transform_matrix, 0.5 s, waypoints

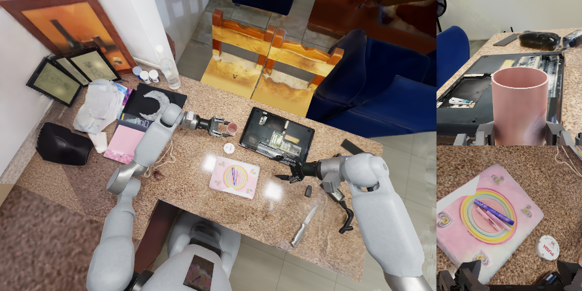R 486 -137 182, -13 67 -73, 60 64 48, 77. L 606 74 86, 23 -92 -31, -97 -21 -11, 48. Camera 322 36 916, 22 9 -97, 37 -93 0
right matrix: -0.787 0.604 -0.128 0.486 0.381 0.638 0.669 -0.137 0.485 0.478 -0.732 0.182; gripper: 0.077
left matrix: -0.033 -0.972 0.231 0.606 -0.322 -0.208 -0.924 0.074 0.946 -0.105 -0.306 0.086; gripper: 0.048

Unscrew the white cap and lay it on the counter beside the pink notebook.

right matrix: -0.787 0.603 -0.127 0.486 0.380 0.637 0.670 -0.137 0.485 0.479 -0.731 0.182; gripper: 0.078
left matrix: 0.064 -0.970 0.234 0.612 -0.263 -0.242 -0.934 0.080 0.963 -0.002 -0.271 0.040; gripper: 0.005
